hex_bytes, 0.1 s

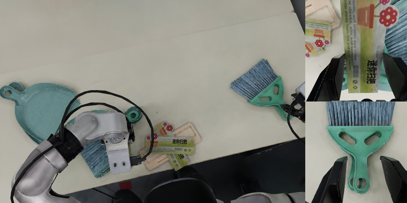R 385 873 246, -42 77 49, 76 0 65, 43. L -83 834 126, -1 100 -6, -99 -2 -13, 47. Camera 937, 0 96 27, 100 0 0

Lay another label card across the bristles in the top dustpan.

80080080080080080079E7E388E80A80982173183E
